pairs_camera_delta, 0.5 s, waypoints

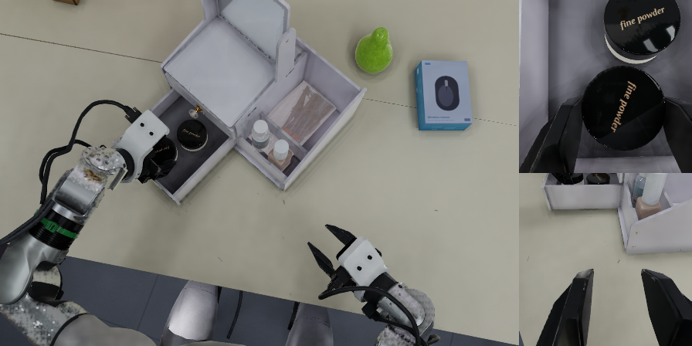R 95 100 743, -63 -54 56, 72 -67 16, 35. L -170 -36 845, 40 -21 89, 71 68 -16, 52. Camera 853, 0 -22 -98

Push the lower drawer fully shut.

R: position x=+0 y=+0 z=+0 rotation rx=-0.1 ry=+0.0 rz=-0.1 grip=+1 | L: position x=+1 y=-1 z=-3 rotation rx=+0.3 ry=+0.3 rz=-0.1 grip=+10
